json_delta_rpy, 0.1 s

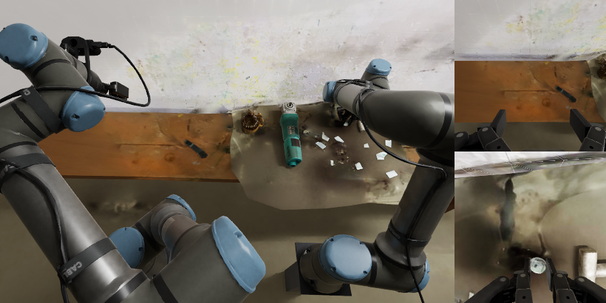R 608 -499 18, 1 0 -100, -5 -100 0, 24. L 374 359 406, 47 -2 -88, 0 -100 3, 88. Camera -134 1 953, 52 3 -85, 3 -100 -1

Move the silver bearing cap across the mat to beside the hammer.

{"right": {"position": {"x": 0.2, "y": 0.3, "z": -0.2}, "grip": 0.73}}
